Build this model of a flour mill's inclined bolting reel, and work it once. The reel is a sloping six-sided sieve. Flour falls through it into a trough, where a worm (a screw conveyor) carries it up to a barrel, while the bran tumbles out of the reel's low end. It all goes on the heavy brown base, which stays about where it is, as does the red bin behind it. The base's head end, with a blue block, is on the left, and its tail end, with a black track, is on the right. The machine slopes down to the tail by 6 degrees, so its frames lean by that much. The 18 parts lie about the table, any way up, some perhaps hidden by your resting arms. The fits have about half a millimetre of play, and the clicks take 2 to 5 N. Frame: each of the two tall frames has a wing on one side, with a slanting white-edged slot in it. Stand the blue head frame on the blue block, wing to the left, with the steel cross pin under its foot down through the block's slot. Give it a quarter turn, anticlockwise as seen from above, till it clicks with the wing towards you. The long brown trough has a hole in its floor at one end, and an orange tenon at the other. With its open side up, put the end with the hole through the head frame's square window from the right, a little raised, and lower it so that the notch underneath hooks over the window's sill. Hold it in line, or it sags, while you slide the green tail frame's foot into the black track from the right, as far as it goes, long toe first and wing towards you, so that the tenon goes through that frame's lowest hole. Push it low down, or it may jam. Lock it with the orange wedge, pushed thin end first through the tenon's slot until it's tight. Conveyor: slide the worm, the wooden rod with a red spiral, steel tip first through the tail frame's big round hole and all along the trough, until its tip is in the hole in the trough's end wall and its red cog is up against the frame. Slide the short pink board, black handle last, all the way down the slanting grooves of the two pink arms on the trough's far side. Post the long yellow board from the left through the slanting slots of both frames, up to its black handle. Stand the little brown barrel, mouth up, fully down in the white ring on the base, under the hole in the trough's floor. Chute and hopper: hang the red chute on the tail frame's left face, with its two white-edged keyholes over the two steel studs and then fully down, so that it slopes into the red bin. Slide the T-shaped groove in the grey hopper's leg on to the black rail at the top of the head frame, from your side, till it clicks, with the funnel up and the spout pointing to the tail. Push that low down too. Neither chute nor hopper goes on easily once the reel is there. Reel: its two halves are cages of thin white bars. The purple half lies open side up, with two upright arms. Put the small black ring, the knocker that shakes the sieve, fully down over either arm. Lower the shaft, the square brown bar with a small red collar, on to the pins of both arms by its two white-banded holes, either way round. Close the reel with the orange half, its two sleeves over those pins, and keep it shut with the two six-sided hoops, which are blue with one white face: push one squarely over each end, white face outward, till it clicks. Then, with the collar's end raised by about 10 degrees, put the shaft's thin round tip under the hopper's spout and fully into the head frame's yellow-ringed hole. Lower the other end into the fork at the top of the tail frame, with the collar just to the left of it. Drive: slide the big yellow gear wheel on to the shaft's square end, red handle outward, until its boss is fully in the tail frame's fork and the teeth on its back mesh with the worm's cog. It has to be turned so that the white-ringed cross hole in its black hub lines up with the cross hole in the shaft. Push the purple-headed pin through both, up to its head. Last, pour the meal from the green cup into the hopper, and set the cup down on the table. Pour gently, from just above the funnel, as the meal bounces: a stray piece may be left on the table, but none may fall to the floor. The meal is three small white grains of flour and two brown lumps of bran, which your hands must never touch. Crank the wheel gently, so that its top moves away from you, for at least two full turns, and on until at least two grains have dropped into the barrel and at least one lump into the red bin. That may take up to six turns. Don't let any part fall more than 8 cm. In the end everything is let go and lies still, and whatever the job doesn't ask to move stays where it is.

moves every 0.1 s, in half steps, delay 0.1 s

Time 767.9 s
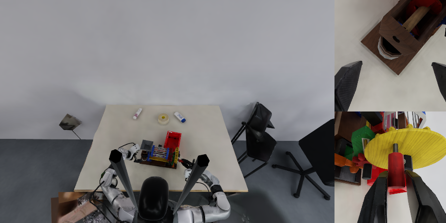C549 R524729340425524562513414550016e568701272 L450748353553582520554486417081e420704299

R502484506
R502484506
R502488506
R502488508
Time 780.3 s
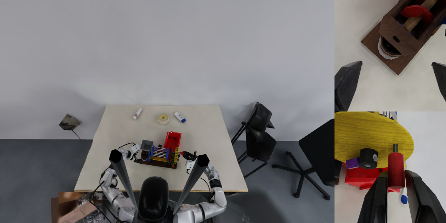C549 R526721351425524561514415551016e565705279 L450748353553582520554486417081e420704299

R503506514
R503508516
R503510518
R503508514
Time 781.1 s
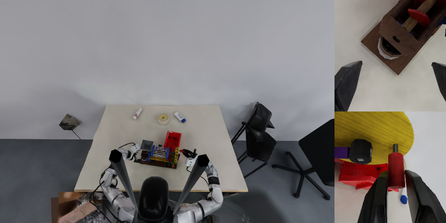C549 R527723355425524561514415550016e563708283 L450748353553582520554486417081e420704299

R501514510
R501516510
R501518512
R501514510
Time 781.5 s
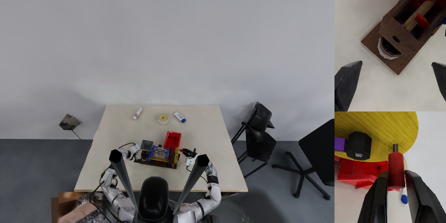C549 R527724357425524562515415550016e561710285 L450748353553582520554486417081e420704299

R500516508
R498520508
R498524508
R498518506
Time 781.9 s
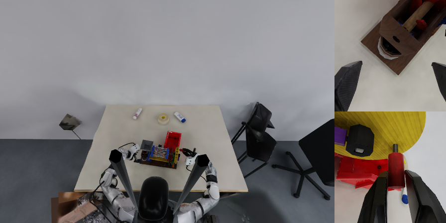C549 R527727358425524562515415550016e560711287 L450748353553582520554486417081e420704299

R498518504
R498520504
R496522504
R496520504
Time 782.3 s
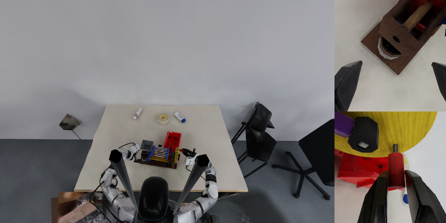C549 R527729359425523562515415550016e559712288 L450748353553582520554486417081e420704299

R496520502
R496522500
R496522498
R496520498
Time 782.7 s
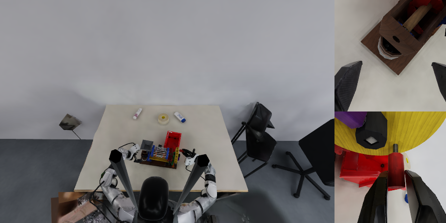C549 R527731359425523562515415550016e558713289 L450748353553582520554486417081e420704299

R496522496
R496526494
R494528492
R494526492
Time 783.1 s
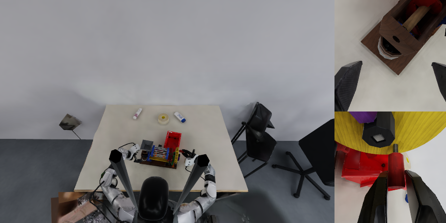C549 R526733359425523563515414549016e558714289 L450748353553582520554486417081e420704299

R493524490
R493524490
R491524488
R491520490
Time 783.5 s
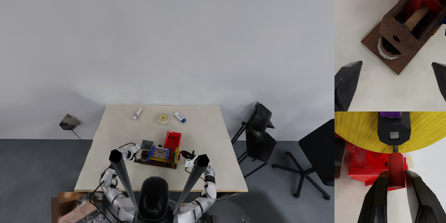C549 R526735358426523563515415550016e558715288 L450748353553582520554486417081e420704299

R491520486
R491518486
R491518484
R493514488
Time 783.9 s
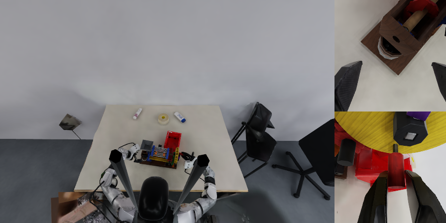C549 R526737356425524562515415550016e558715286 L450748353553582520554486417081e420704299

R493512486
R495512484
R493512482
R493508488
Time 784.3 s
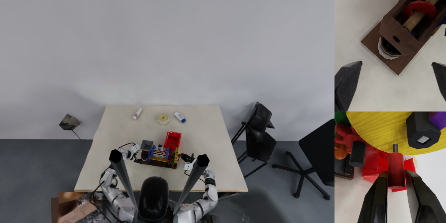C549 R525739353425524562514415551016e559716284 L450748353553582520554486417081e420704299

R493504488
R495504486
R495504482
R495502486
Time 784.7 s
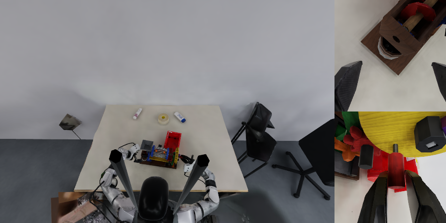C549 R525740351425525562514415551016e561715282 L450748353553582520554486417081e420704299

R495500488
R495500486
R495498484
R495498488
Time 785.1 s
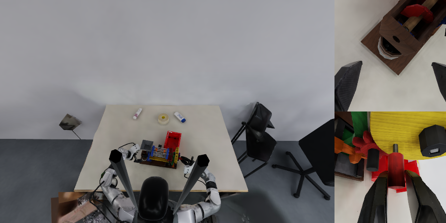C549 R524740348425525562514415551016e562715279 L450748353553582520554486417081e420704299

R495496488
R497496488
R497494484e505500484
R497496488
